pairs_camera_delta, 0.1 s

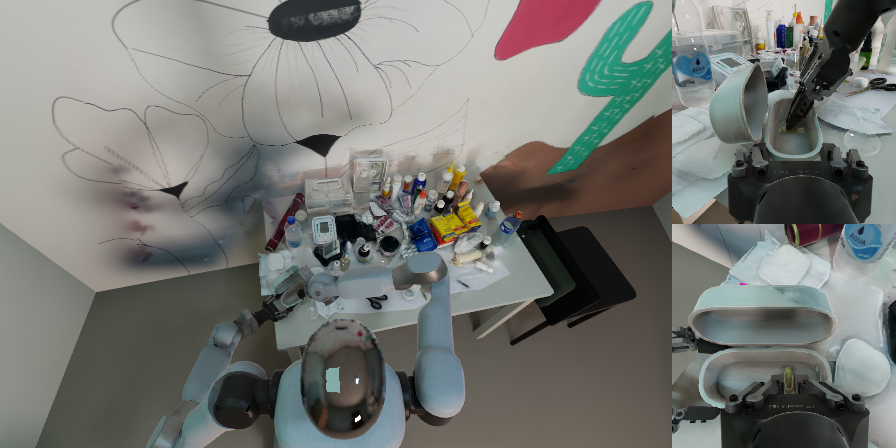R -138 265 1466, -31 18 93, 75 -56 36, 14. L -180 299 1443, 69 -33 65, 67 64 -39, 61. Camera 1410, 1 -53 -85

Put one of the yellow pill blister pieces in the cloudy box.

R: position x=+9 y=-18 z=-24 rotation rx=+0.0 ry=+2.2 rz=+3.6 grip=+8 | L: rotation rx=+0.0 ry=+0.0 rz=+0.1 grip=-15
